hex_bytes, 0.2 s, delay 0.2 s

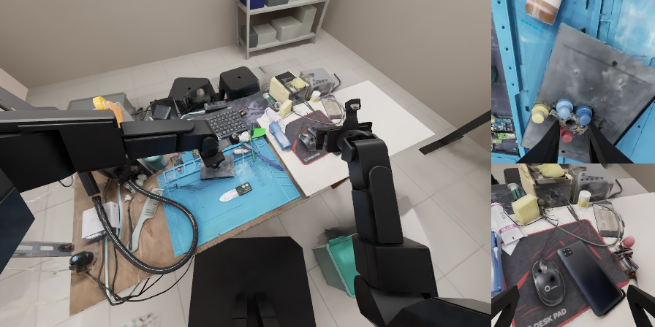R 283 407 347, 6 54 84, 99 -16 3, 99. L -116 537 298, 0 100 0, 48 0 -88, 25. Base. Camera 565, 0 87 48, 100 0 0

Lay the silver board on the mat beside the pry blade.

80080080080080080002378E83873581C7ED734CD18008007FE
